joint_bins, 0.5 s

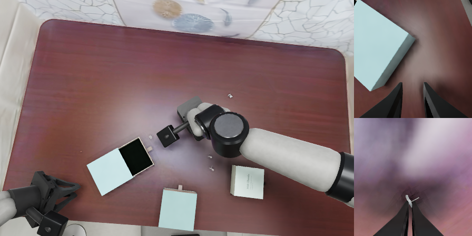R joints -50 15 -81 -78 -21 29 -60, 430 -12 17, 1 -1 -100, 88 47 0, 4. L joints -7 93 -39 -104 -16 -41 -30, 266 313 54, 0 -53 -85, -86 44 -27, 23. Camera 347 67 590, 17 -5 -98, -6 -100 4

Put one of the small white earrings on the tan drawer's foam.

117 124 124 107 134 151 119 0 128 128 128 128 128 128 128 68
